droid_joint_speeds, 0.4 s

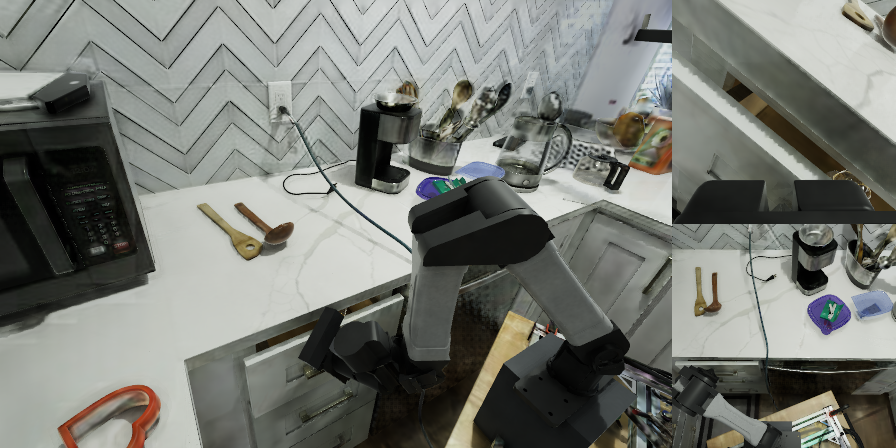R joints 60 136 41 62 38 -7, 291 289 -103, 86 26 -43, 45 -77 45, 0. Camera -73 503 474, 72 -44 -53, -49 -87 5

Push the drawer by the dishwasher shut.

[-0.09, 0.05, 0.08, 0.04, -0.05, -0.08, 1.00]
